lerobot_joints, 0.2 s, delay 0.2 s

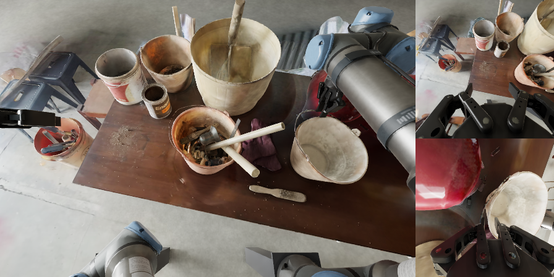R joints -88 -109 -86 -91 89 89, 543 -421 197, -28 -3 -96, -96 -3 28, 27. L joints -44 -55 -111 -85 71 41, 372 376 416, 45 -1 -90, 0 -100 2, 87. Camera 151 1 790, 43 -1 -90, 0 -100 0
{"right_j1.pos": -88.0, "right_j2.pos": -109.3, "right_j3.pos": -86.0, "right_j4.pos": -91.2, "right_j5.pos": 89.2, "right_j6.pos": 89.0, "right_grip.pos": 31, "left_j1.pos": -44.0, "left_j2.pos": -54.7, "left_j3.pos": -111.3, "left_j4.pos": -85.2, "left_j5.pos": 71.2, "left_j6.pos": 41.4, "left_grip.pos": 100}

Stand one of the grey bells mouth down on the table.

{"right_j1.pos": -87.9, "right_j2.pos": -109.2, "right_j3.pos": -85.2, "right_j4.pos": -91.8, "right_j5.pos": 89.2, "right_j6.pos": 89.0, "right_grip.pos": 31, "left_j1.pos": -46.9, "left_j2.pos": -56.9, "left_j3.pos": -110.6, "left_j4.pos": -84.2, "left_j5.pos": 70.5, "left_j6.pos": 42.2, "left_grip.pos": 100}
